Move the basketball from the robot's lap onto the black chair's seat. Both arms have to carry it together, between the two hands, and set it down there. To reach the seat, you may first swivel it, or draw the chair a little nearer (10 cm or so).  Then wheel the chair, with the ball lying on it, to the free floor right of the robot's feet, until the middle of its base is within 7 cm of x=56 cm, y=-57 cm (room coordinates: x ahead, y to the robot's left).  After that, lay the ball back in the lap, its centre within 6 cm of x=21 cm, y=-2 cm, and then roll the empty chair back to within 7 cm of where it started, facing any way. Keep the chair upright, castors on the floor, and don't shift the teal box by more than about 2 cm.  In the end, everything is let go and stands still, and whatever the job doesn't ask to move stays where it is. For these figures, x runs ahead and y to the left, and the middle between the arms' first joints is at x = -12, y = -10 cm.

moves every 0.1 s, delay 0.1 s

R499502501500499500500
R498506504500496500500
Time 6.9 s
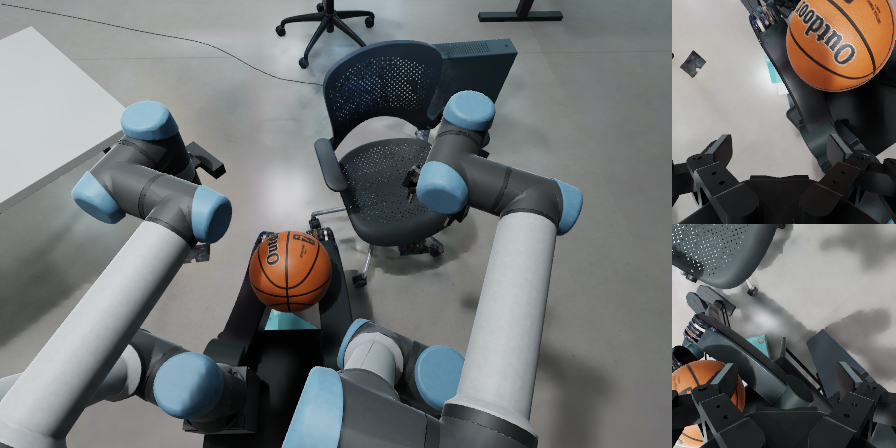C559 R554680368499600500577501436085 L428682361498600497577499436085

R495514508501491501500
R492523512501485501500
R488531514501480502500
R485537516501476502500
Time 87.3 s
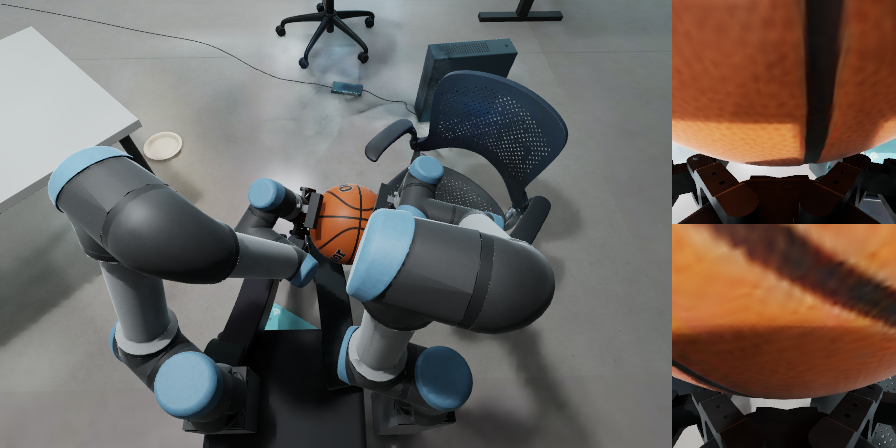C559 R539743384480598492525513596085 L486744403532589533478540411085

R483498495499498503500 L492496489499499499500
R483498495 L492496489
R483498494 L492496489499500499500
R483498494500499502500 L492496489498500499500
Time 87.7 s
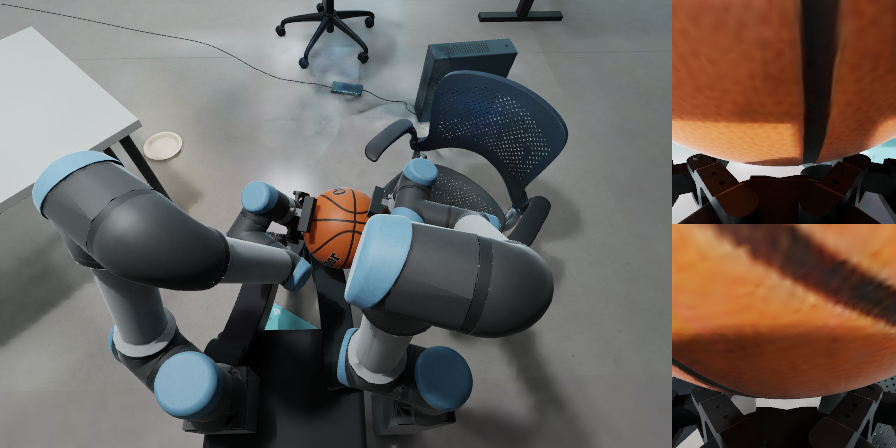C559 R534743381479597490523515596085 L481744399531590532480539410085

R483498495 L492496489
R483498495499498502500 L492496489499500500500
R483498494 L492497489499500500500
R483498494500499502500 L492497489
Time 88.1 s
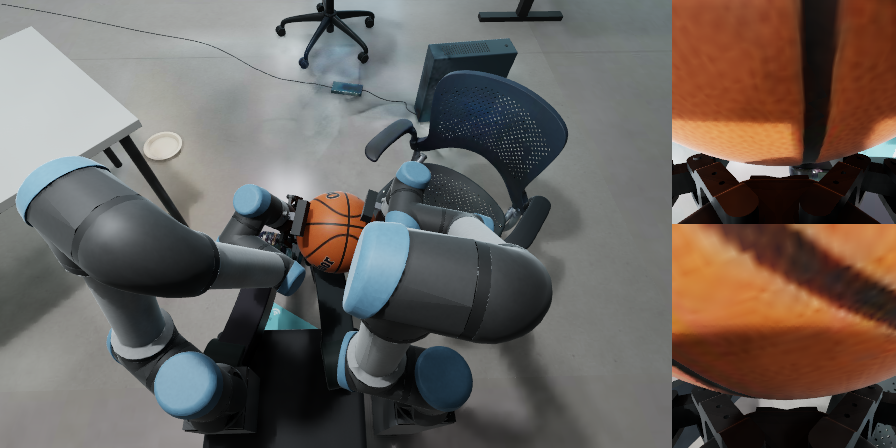C559 R530744378478597487521517596085 L476743395529591531480537409085

R483499495500499502500 L492498489499500499500
R483499495 L492497490499500499500
R483499495500499502500 L492498490498500499500
R482499494 L491498489
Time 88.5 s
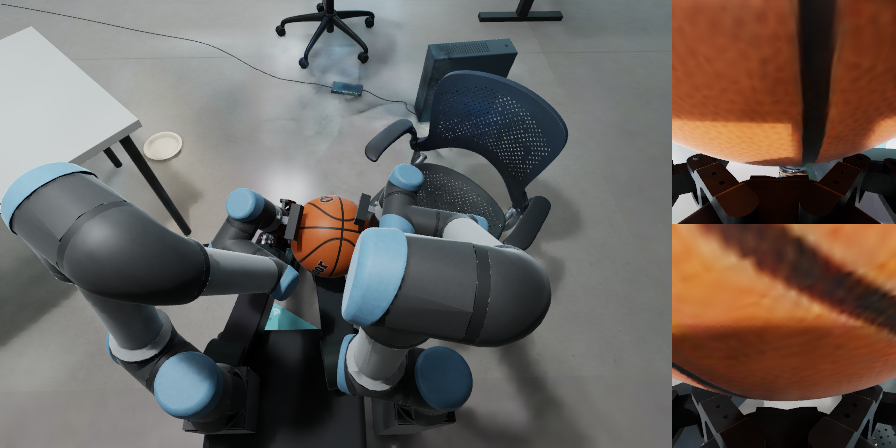C559 R526744375478597486520519596085 L472744392528591529481535408085

R482499494500499503500 L491498489499500499500
R483499494 L492498489
R483499495 L492499490499500499500
R482500494500499502500 L491499490
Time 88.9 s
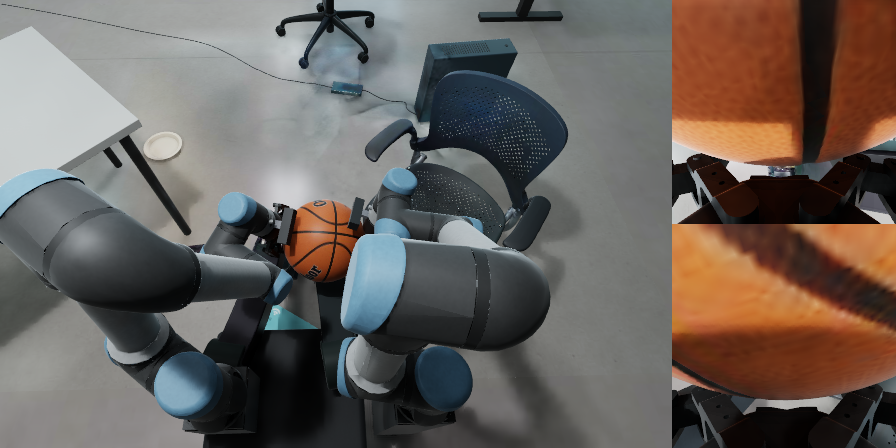C559 R521745372477596484519520596085 L467744388527592529482534408085

R482500494 L491499490499500499500
R483500494 L492499489
R483500494 L492500489
R482500494500500502500 L492500490499500499500
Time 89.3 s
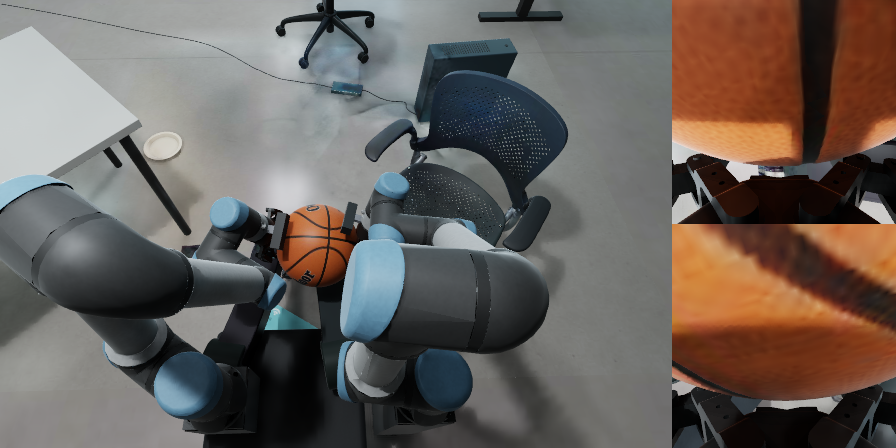C559 R517746369477596483518521596085 L462745384526592528482533407085

R482500494 L492500491
R483501495 L492501491
R482502494 L492501490
R482502494 L492501490
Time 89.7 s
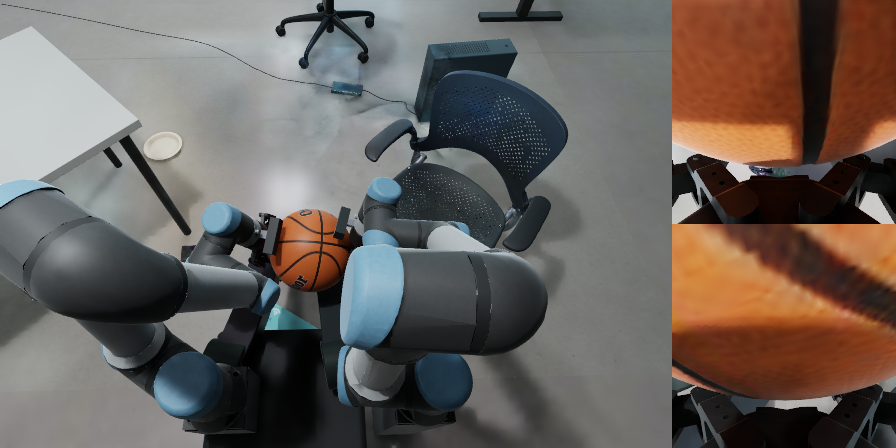C559 R512747366477596482518522596085 L458747381526593527483532407085

R482502494501499502500 L492502490
R483502495 L493502491
R484504495 L493503491
R484505495 L493504492
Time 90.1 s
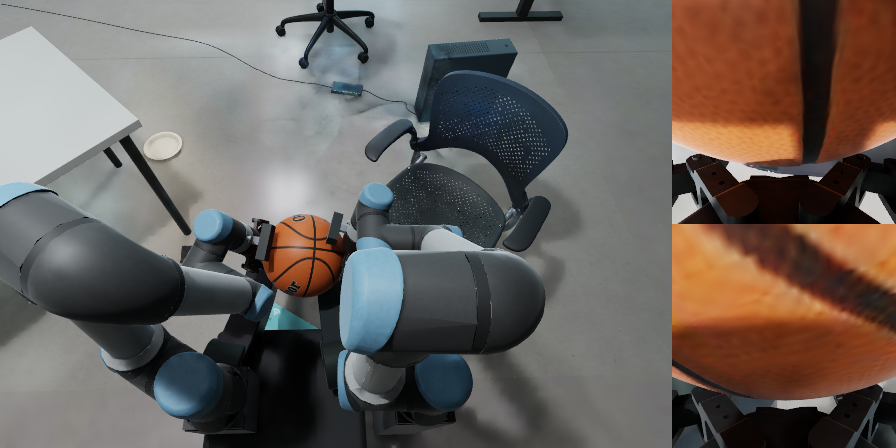C559 R508749363477596482517522596085 L453748378526593527483532407085

R485505495 L494505492
R486504496 L495505493
R487503497 L496505493
R487503497 L497504494
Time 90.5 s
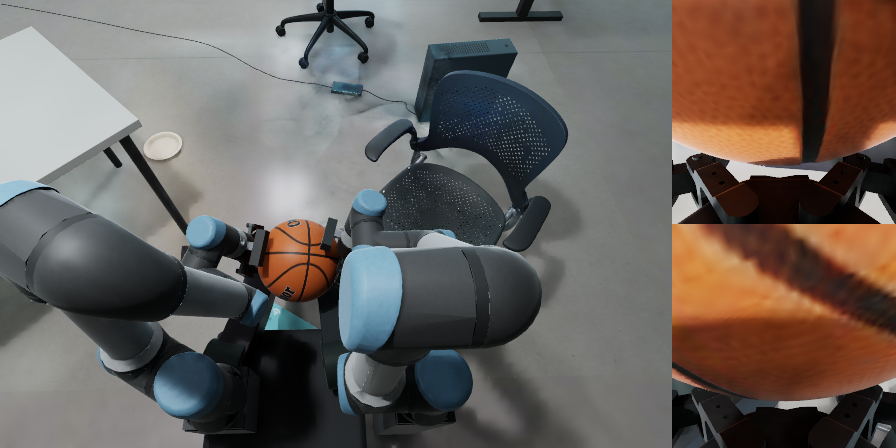C559 R504752360477596482517522596085 L450751375526593528483532407085

R488503498 L497503494
R489502498 L498503495
R491501499 L500502496
R492501500 L501502496
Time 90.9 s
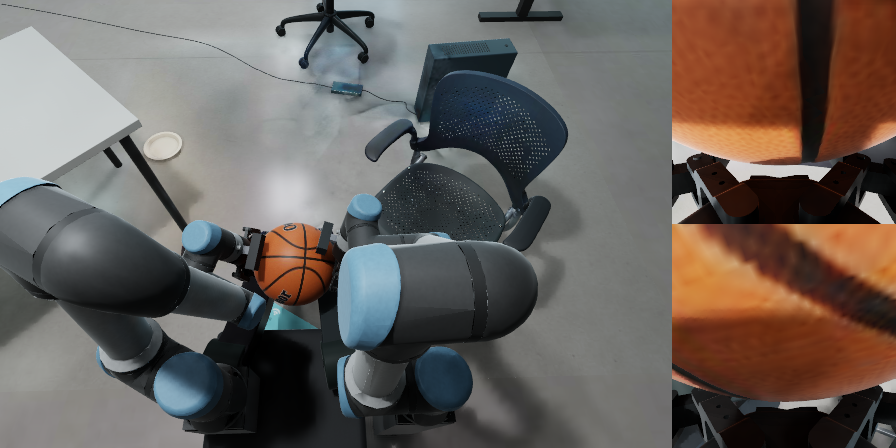C559 R502753359477596482517522596085 L448752374526593527483532407085

R492501500 L501502497
R491501500 L501503497
R492501500 L501503497
R493501501 L502501497
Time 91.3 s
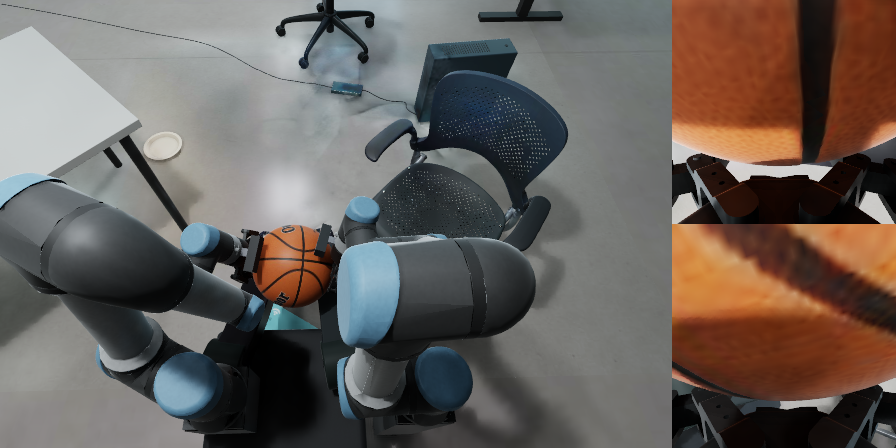C559 R501755358477596482517522596085 L447754373526593527483532407085

R493500501 L502501498
R493500502 L502501498
R493500501 L502502498
R493500501 L503501498
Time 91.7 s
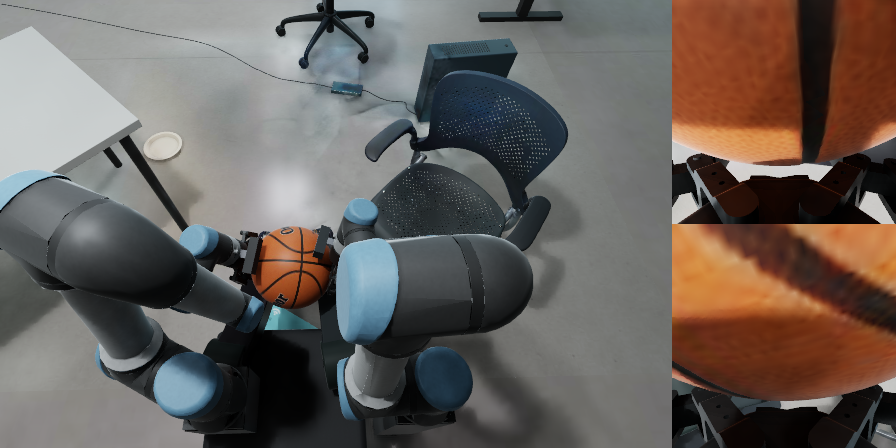C559 R500756357477596482517522596085 L446755372526593527483532407085

R494500502 L503501498
R494500502 L503500498
R494500502 L503500498
R493499502 L503501498
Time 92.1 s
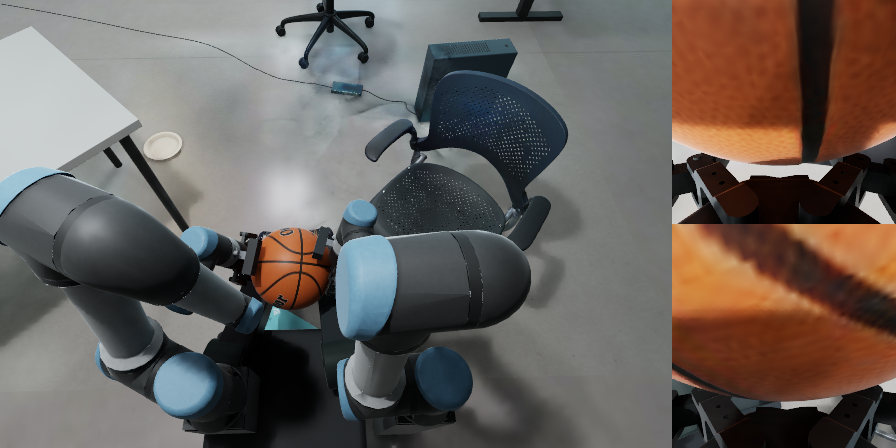C559 R500757357477596482517522596085 L445756372526593527483532407085

R493499502 L503501499
R494499502 L503501499
R494499503 L504500499
R494499502 L504500499
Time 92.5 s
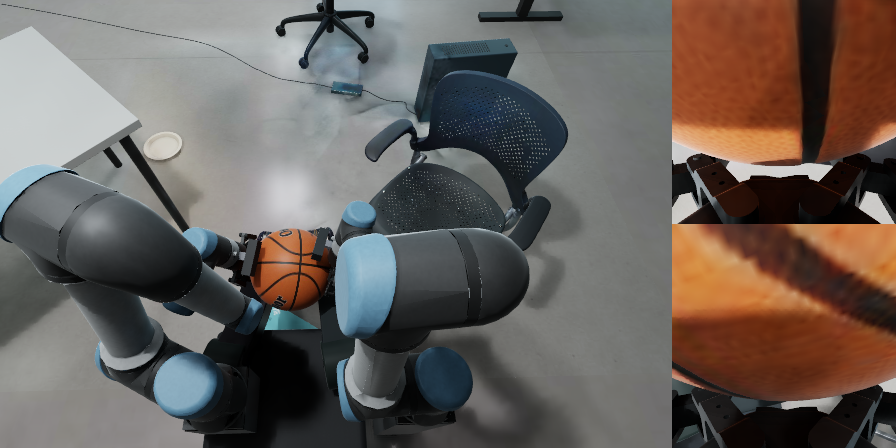C559 R499757357477596482517522596085 L445756372526593527483532407085

R494499502 L503500498
R494499502 L503500498
R494500502 L503501498
R495500502 L504501499
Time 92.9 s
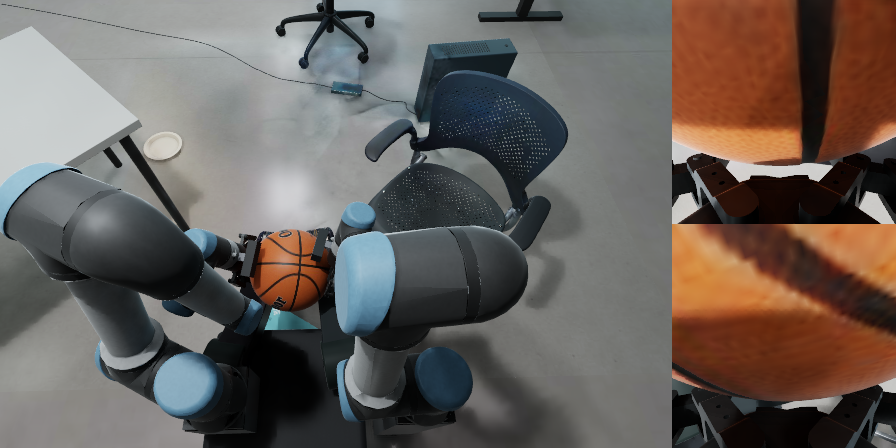C559 R499758356477596482517522596085 L445757371526593527483532407085

R495499503 L504500499
R495498503 L504499499
R495497503 L504498499
R495497503 L504498500
R495497503 L504498500
R495497503 L504498500
R495497503 L504498499
R495497503 L504498499
R496498503 L505499499
R496499503 L505500500
R496499503 L505501500
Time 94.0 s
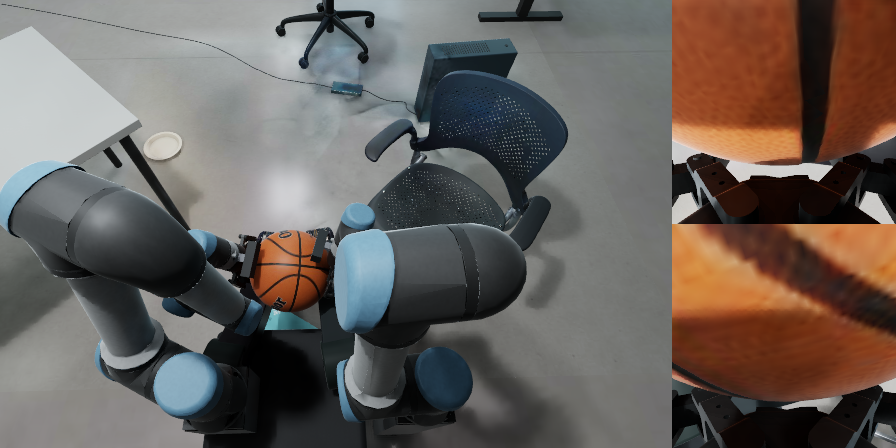C559 R499759356477596482517522596085 L445758371526593527483532407085

R495498503 L504500500
R495498503 L504499500
R495498503 L504498499
R496498503 L505498499
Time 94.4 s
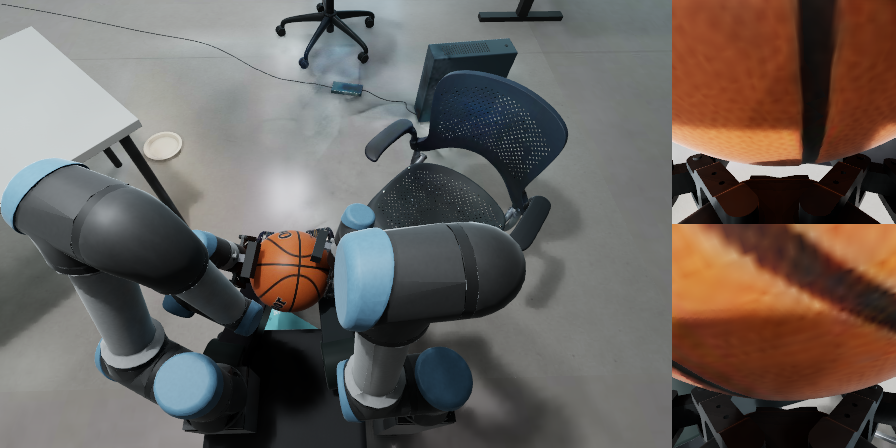C559 R499759356476596482517522596085 L444758371526593527483532407085

R496497503 L505498499
R496497503 L505498500
R496497503 L505498500
R496497503 L505498500
R497498503 L503498500500500499500
R498498502 L502499500
R499498502 L501499500
R501498501500501500500 L499499500
R506499500 L494498502
R511499499 L490499503
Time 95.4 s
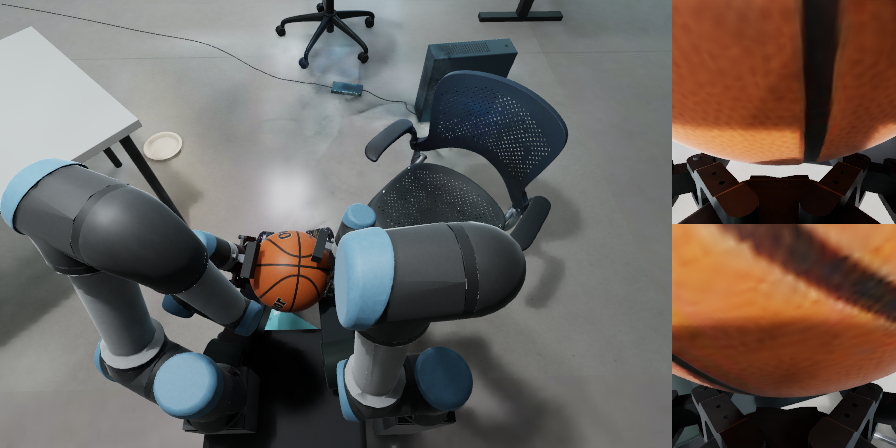C559 R499759356476595482517523596085 L444758371526593527483532407085

R512492499 L488493504
R511486499 L489487503
R508475499 L491470503
R507469500 L492458502
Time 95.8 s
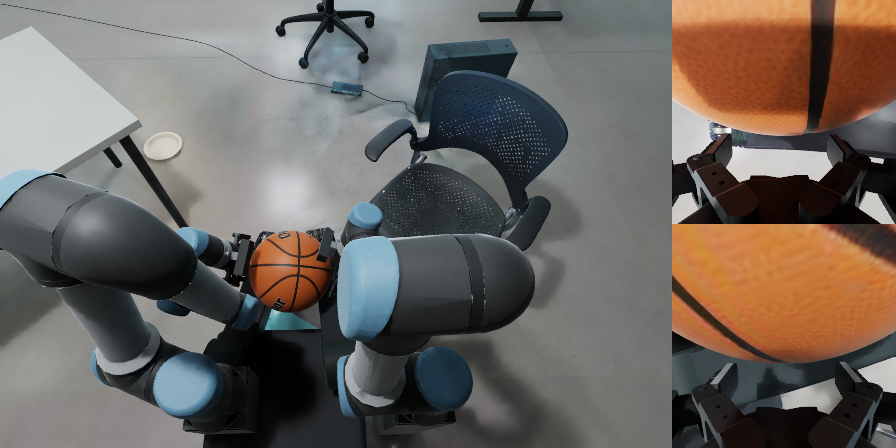C559 R503755355476595482517523596085 L440754372526593527483532407085

R505462500 L494445503
R505461501 L494443503
R505461501 L495442503
R504463501 L495443502
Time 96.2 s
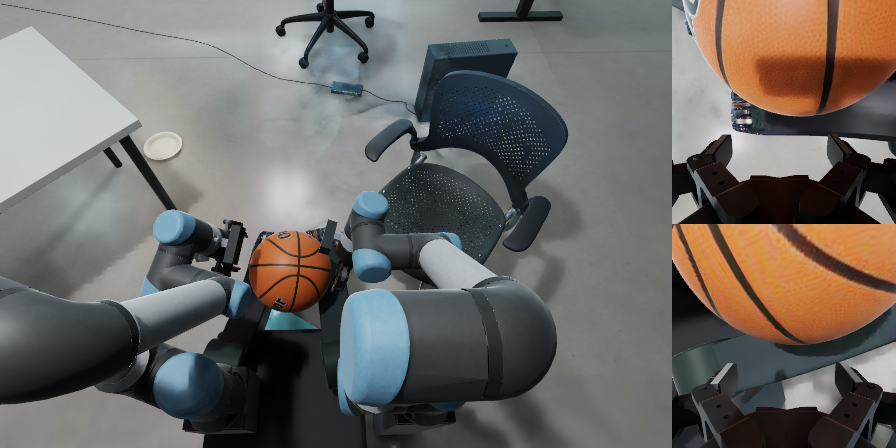C559 R505741355476595482517523596085 L438735372526593527483532407085

R503476501 L497463501
R501489502 L499483501
R501498502
R501499502
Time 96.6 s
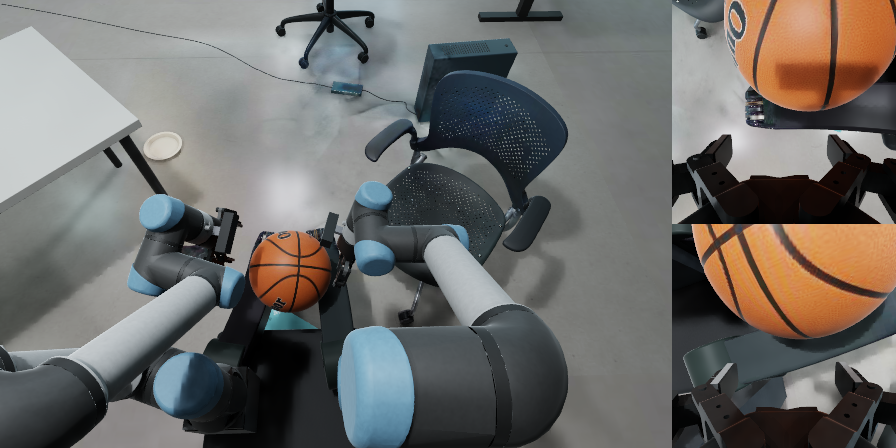C559 R505736355476595482517522596085 L437725372527592527483532407085

R501499501
R501499501
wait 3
R503499505501502500500
R511499518501508499500
R525499536502516497500
R541500553503525496500
R558500566505533495500
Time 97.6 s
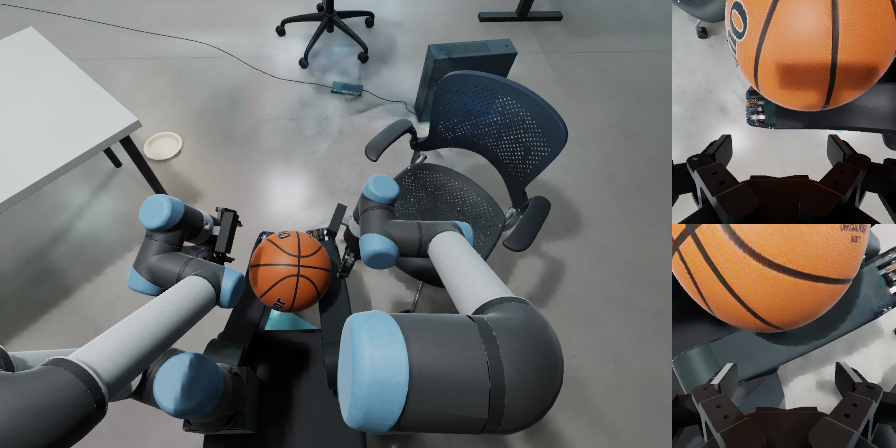C559 R513735366476596489534519592085 L437725372527592527483532407085

R575500573505541494500
R594500576505546494500
R611501572506550494500
R626501564507552494500
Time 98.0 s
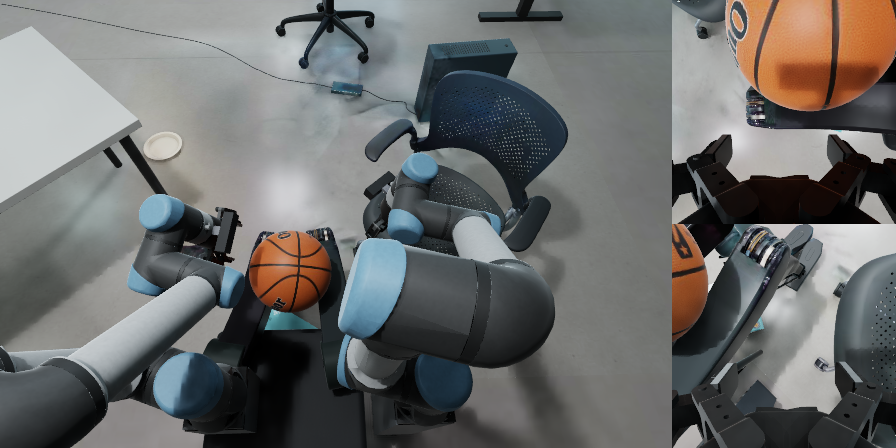C559 R544735395483598508579509560085 L437725373527592527483532407085

R637502551507554495500
R644502537508554495500
R646503521508552496500
R641503506508549496500
